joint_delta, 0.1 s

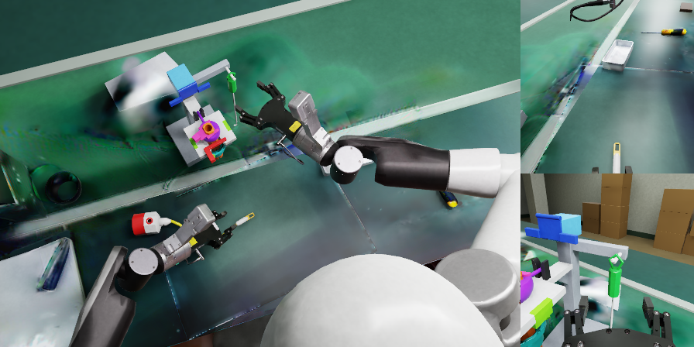R joints 42 63 -70 -110 60 -12 -31, 550 -167 242, 95 32 -4, 32 -95 4, 68. L joints -49 47 77 -96 -37 14 -34, 376 13 72, 11 -80 -59, -99 -11 -3, 33. Camera 153 50 1059, 28 -17 -95, -52 -86 0

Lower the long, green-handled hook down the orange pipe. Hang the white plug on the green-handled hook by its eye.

R494487498496494496471501 L489490506517510503479501
